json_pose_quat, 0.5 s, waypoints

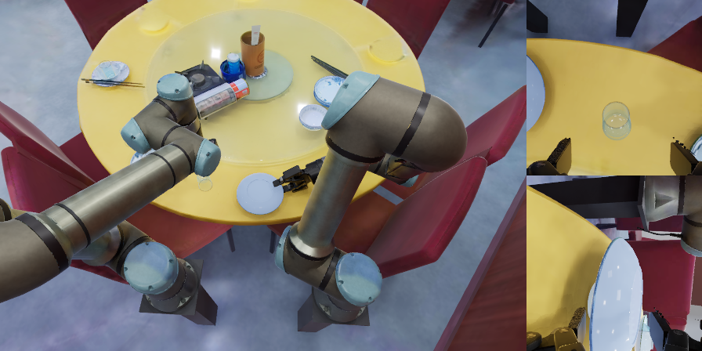R 335 -57 50, -29 90 -32, -10 31 95, 60. L 348 204 165, 0 0 -100, -3 100 0, 87. Camera -181 -21 979, 52 2 -86, 5 -100 1
{"right": {"position": [0.335, -0.057, 0.050], "rotation": [0.090, 0.126, -0.803, -0.575], "gripper": 0.060}, "left": {"position": [0.348, 0.204, 0.165], "rotation": [0.001, 0.017, -1.000, 0.001], "gripper": 0.087}}

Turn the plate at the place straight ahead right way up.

{"right": {"position": [0.333, -0.053, 0.064], "rotation": [0.097, 0.121, -0.774, -0.614], "gripper": 0.043}}
